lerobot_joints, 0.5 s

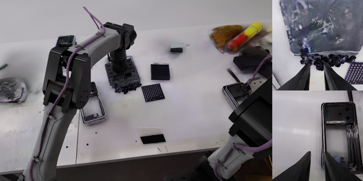R joints -63 87 46 -37 -32 -66, 206 -438 80, 56 7 -83, 12 -99 0, 22. L joints -32 143 126 -71 1 -40, 414 -31 39, 1 -4 -100, 14 -99 4, 21. Camera -123 -8 706, 59 -9 -81, -14 -99 0
{"right_j1.pos": -62.9, "right_j2.pos": 86.5, "right_j3.pos": 46.3, "right_j4.pos": -36.5, "right_j5.pos": -31.7, "right_j6.pos": -65.9, "right_grip.pos": 24, "left_j1.pos": -31.8, "left_j2.pos": 143.2, "left_j3.pos": 125.8, "left_j4.pos": -70.9, "left_j5.pos": 1.3, "left_j6.pos": -40.0, "left_grip.pos": 24}

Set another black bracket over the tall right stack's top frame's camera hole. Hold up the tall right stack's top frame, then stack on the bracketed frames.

{"right_j1.pos": -65.6, "right_j2.pos": 90.4, "right_j3.pos": 49.0, "right_j4.pos": -37.4, "right_j5.pos": -35.9, "right_j6.pos": -70.7, "right_grip.pos": 25, "left_j1.pos": -31.8, "left_j2.pos": 143.2, "left_j3.pos": 125.7, "left_j4.pos": -70.8, "left_j5.pos": 1.3, "left_j6.pos": -40.0, "left_grip.pos": 24}
